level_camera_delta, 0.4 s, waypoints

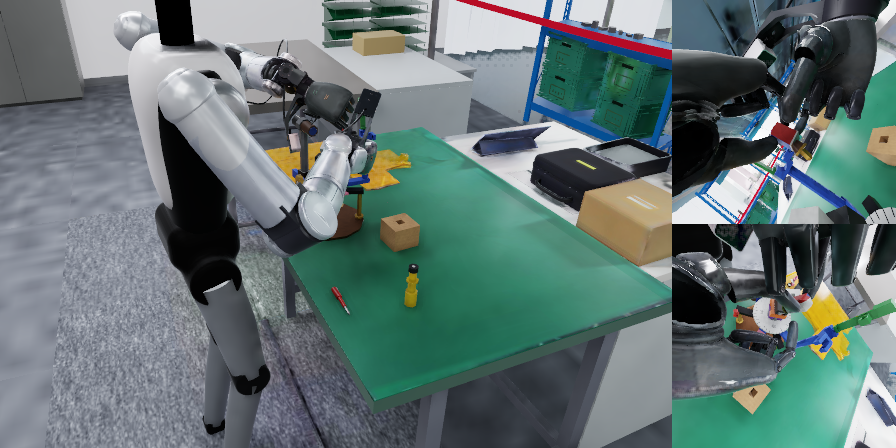R 32 500 1272, -49 15 86, 81 45 38, 32, tips 71 132 67, 41 136 144, 26 99 68, 2 107 72, -20 113 68. L 25 487 1292, 64 71 29, -44 3 90, 17, tips 47 -127 82, 7 -125 144, -8 -97 68, -29 -99 69, -49 -97 67. Camera 768, 0 51 86, 100 0 0

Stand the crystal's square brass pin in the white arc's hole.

R489505518499500499498m500500500r500500500 L500500500500500500483t500500500i500499500l500500500
